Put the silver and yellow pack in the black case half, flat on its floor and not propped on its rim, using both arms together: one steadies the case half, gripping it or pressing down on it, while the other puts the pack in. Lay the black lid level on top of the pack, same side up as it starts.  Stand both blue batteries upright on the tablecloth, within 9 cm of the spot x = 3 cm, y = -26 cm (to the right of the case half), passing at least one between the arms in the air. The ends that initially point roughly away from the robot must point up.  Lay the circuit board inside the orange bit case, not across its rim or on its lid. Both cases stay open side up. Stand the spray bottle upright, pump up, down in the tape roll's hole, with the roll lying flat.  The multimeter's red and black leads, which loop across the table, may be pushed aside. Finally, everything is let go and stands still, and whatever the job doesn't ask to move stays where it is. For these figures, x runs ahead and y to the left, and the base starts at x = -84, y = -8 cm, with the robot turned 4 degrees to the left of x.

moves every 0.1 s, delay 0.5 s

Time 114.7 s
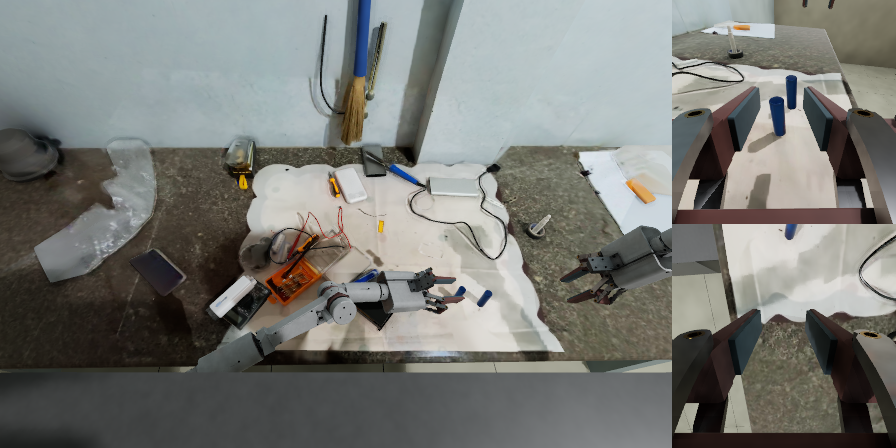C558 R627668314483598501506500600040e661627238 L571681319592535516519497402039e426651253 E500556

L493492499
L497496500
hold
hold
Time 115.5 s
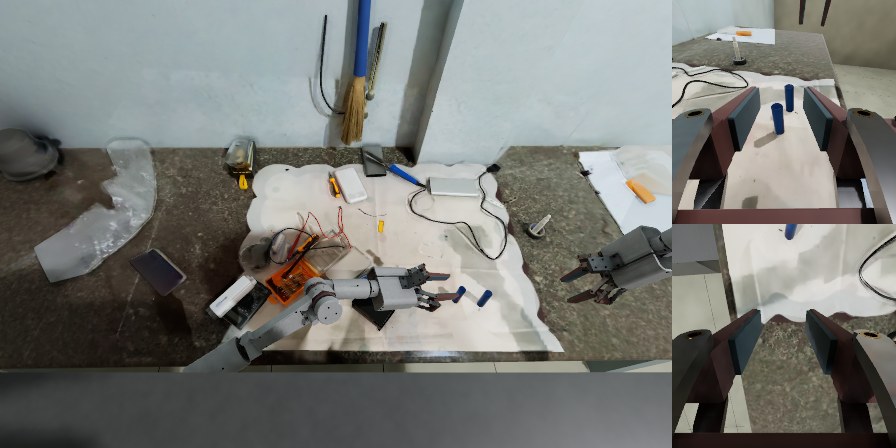C558 R627668314483598501506500600040e661627238 L566674318592534517519497402039e422652249 E500556

hold
hold
hold
hold
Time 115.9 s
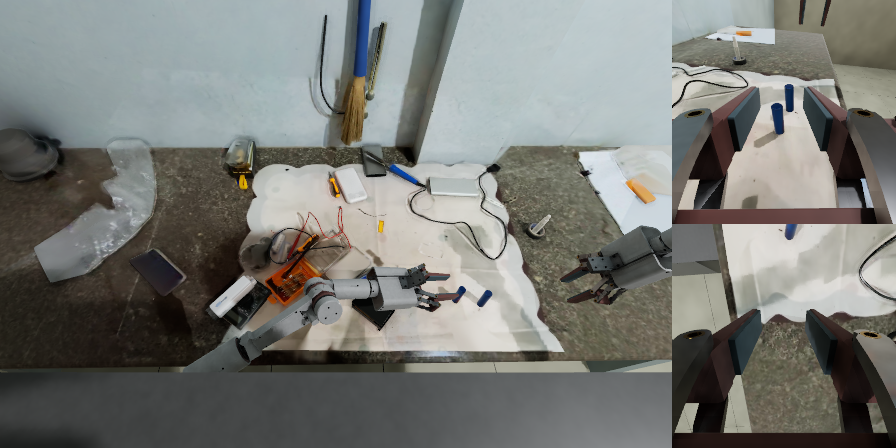C558 R627668314483598501506500600040e661627238 L566674318592534517519497402040e422652249 E500556

hold
hold
hold
hold
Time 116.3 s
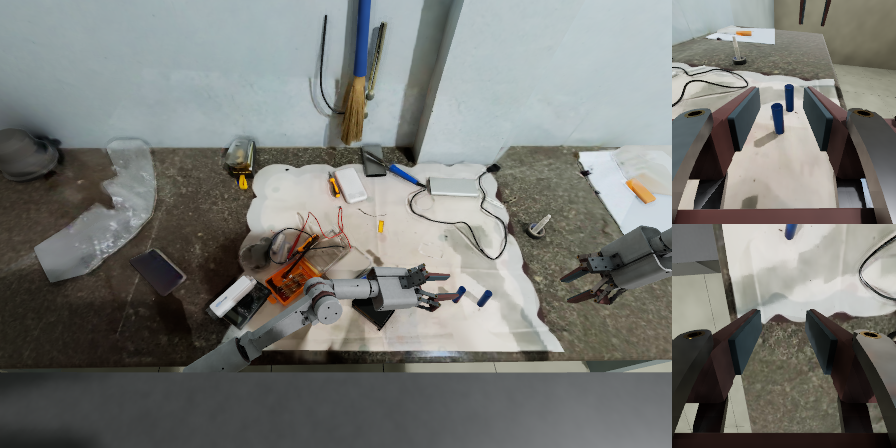C558 R627668314483598501506500600040e661627238 L566674318592534517519497402040e422652249 E500556

done
